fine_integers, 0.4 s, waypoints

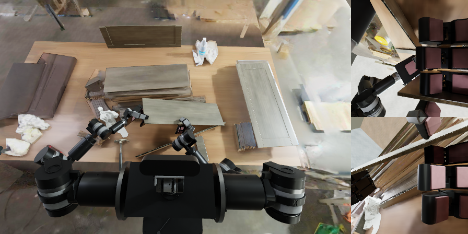R 508 -34 161, 98 -18 9, 15 33 -93, 0, tips -18 92 163, -27 105 134, -21 98 87, -19 118 64. L 478 173 247, 31 -84 45, -24 39 89, 0, tips -15 -100 158, -24 -95 118, -28 -107 89, -28 -125 64. Camera -38 -15 1370, 43 1 -90, 2 -100 0
50792,-3422,16119,-7818,13810,-11189,0,-1831,9229,16251,-2710,10460,13440,-2144,9846,8742,-1879,11825,6427,47763,17291,24716,10989,1489,3987,0,-1481,-10003,15806,-2360,-9530,11770,-2840,-10718,8866,-2761,-12530,6404

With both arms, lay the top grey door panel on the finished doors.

50840,-4766,18094,-8101,13051,-11896,0,-1816,9238,16239,-2706,10472,13451,-2333,9846,8757,-2050,11805,6428,47717,16696,24994,10966,1452,3910,0,-1514,-9963,15902,-2548,-9209,11523,-2760,-10658,8808,-2757,-12527,6401
